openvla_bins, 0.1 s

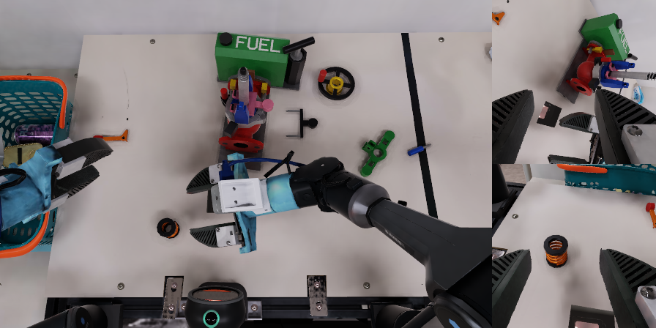R -88 82 612, -88 23 42, -14 -96 23, 62. L -230 -3 525, 49 -40 78, 57 -53 -63, 57. Camera 709, -1 -28 -96

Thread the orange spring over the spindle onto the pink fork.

126 130 131 127 128 126 169 128 128 128 128 128 128 158
